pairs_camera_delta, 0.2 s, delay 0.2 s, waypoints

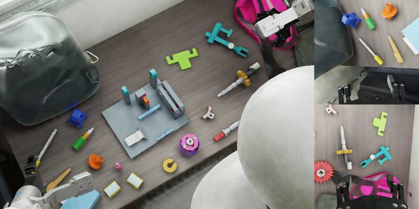R 302 -201 1093, -39 24 89, -52 -85 0, 71. L -306 178 1011, -14 -22 96, 23 94 25, 71. Camera 1220, 0 -32 -95

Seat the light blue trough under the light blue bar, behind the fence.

R: position x=+12 y=+36 z=+30 rotation rx=+0.6 ry=+8.6 rz=-17.8 | L: position x=+19 y=+26 z=+30 rotation rx=-9.7 ry=-3.1 rz=+15.3
